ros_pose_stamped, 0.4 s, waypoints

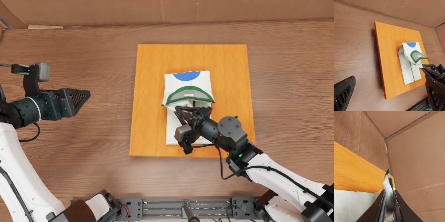R 285 18 199, 60 78 -17, 47 -18 86, 12. L 288 291 334, 57 -52 -64, -22 -84 49, 97. Camera 45 32 888, 33 3 -94, -2 -100 -4
right_pose: {position: {x: 0.2854, y: 0.0179, z: 0.1987}, orientation: {x: 0.419, y: 0.639, z: 0.644, w: 0.047}}
right_gripper: {position: 0.0121}
left_pose: {position: {x: 0.2883, y: 0.2909, z: 0.3344}, orientation: {x: 0.905, y: -0.023, z: 0.320, w: 0.280}}
left_gripper: {position: 0.0970}

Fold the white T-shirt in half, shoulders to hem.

right_pose: {position: {x: 0.2569, y: 0.0178, z: 0.1894}, orientation: {x: 0.385, y: 0.626, z: 0.670, w: 0.111}}
right_gripper: {position: 0.0000}
left_pose: {position: {x: 0.2884, y: 0.2907, z: 0.3346}, orientation: {x: 0.904, y: -0.023, z: 0.320, w: 0.281}}
left_gripper: {position: 0.0978}
